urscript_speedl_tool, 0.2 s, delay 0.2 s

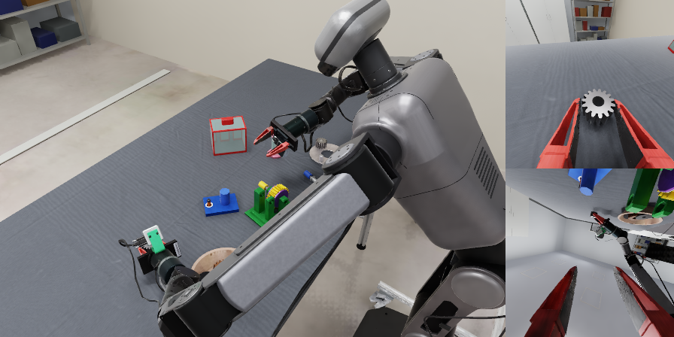R 35 697 974, -78 20 -59, 63 22 -75, 54. L -284 868 735, -52 35 78, 83 -1 56, 42. Camera 906, 0 63 78, 100 0 0

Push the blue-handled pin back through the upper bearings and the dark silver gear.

speedl(in_tool([0.042, 0.089, -0.052, -0.39, -0.19, -0.40]), a=5) # right
rq_move(99) # right
speedl(in_tool([0.000, 0.000, 0.000, 0.00, 0.00, 0.00]), a=5) # left
rq_move(255) # left
